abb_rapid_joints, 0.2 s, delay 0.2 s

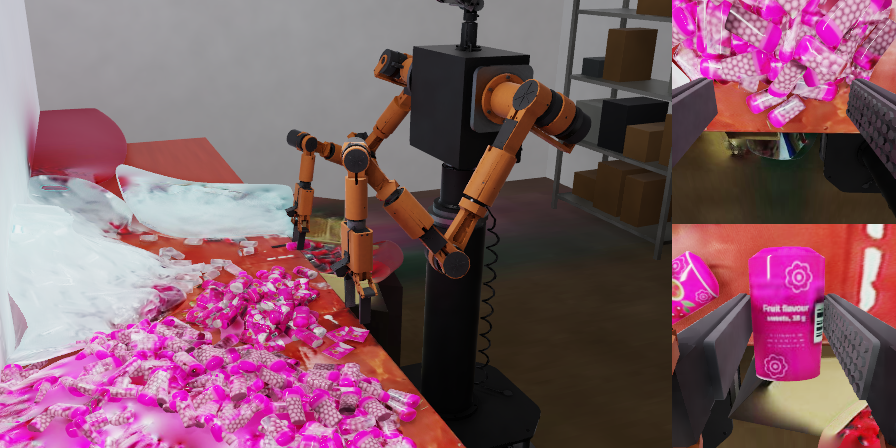R joints 110 -55 -101 -104 38 107 18, 336 -411 71, 13 0 -99, 0 -100 0, 40. L joints -120 -88 105 -109 -12 139 -20, 458 402 235, -1 3 -100, -1 -100 -3, 73. Camera 948 1616 910, -32 -88 -34, -94 34 0
T_ROB_R: MoveAbsJ [110.3,-55.2,-101.4,-104.4,38.1,107.4,18.2], vmax, fine, tool0;
T_ROB_R: g_MoveTo 40.4;
T_ROB_L: MoveAbsJ [-120.2,-87.9,104.6,-109.4,-11.6,138.8,-19.6], vmax, fine, tool0;
T_ROB_L: g_MoveTo 72.6;

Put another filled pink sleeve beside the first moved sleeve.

T_ROB_R: MoveAbsJ [109.5,-56.0,-102.9,-101.3,36.4,103.7,17.6], vmax, fine, tool0;
T_ROB_R: g_MoveTo 28.1;
T_ROB_L: MoveAbsJ [-120.0,-88.1,104.7,-109.5,-11.5,138.6,-19.7], vmax, fine, tool0;
